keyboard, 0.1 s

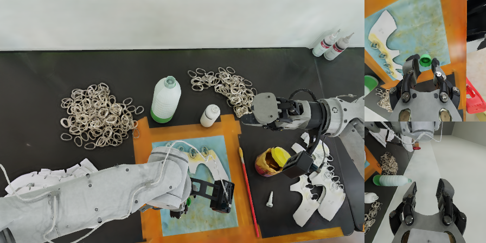R 226 585 237, -100 0 -4, 0 -100 0, 53. L 131 832 92, 30 95 -6, -21 0 -98, 28. Camera 885, 14 93 34, 99 -15 0

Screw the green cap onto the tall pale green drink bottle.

R> x1 L> d1 r14 w5 q1 l4 x17
